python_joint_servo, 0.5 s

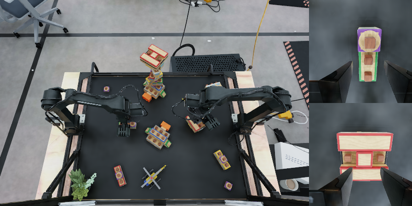R joints -7 84 64 -70 0 -37, 33 -219 114, 0 0 -100, 87 49 0, 38. L joints 4 96 63 -57 0 4, 18 173 62, 0 -1 -100, -100 1 0, 45. Camera -295 17 1010, 41 0 -91, 0 -100 0
right.servo_j([-0.124, 1.474, 1.125, -1.230, 0.000, -0.651])
right.gripper.move(0.038)
left.servo_j([0.071, 1.669, 1.107, -0.997, -0.006, 0.067])
left.gripper.move(0.045)

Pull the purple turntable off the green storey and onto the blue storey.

right.gripper.move(0.037)
left.servo_j([0.096, 1.299, 0.734, -0.610, 0.034, 0.085])
